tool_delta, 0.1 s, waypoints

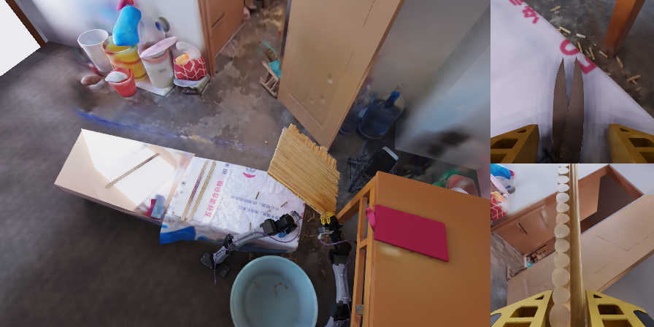R 440 1252 459, -38 -38 84, 52 -84 -15, 17. L 296 1446 485, 65 62 43, 55 1 -84, 45. Camera 1772, 0 85 53, 100 0 0

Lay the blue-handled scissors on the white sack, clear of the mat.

R500500500500500500483 L495499503497497502484
